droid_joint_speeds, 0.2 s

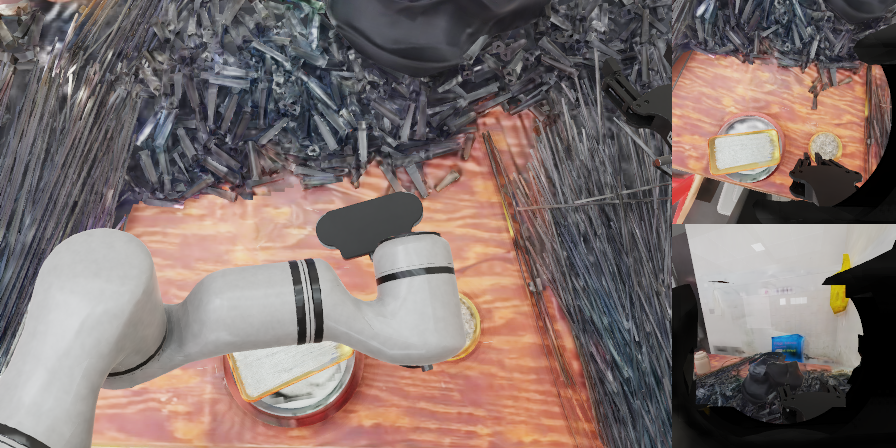R joints 12 120 -50 -87 -115 -58 120, 516 -314 250, 92 27 -29, 28 -96 -2, 62. L joints -86 -121 135 60 116 79 -278, 268 -81 82, 6 -6 -100, 29 -96 8, 15. Camera 159 -5 908, 27 1 -96, 2 -100 0

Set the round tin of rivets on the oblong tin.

[0.00, 0.00, 0.00, 0.00, 0.00, 0.00, 0.00, 0.00, 0.01, -0.07, 0.20, -0.32, -0.18, -0.41, 0.29, 0.74]
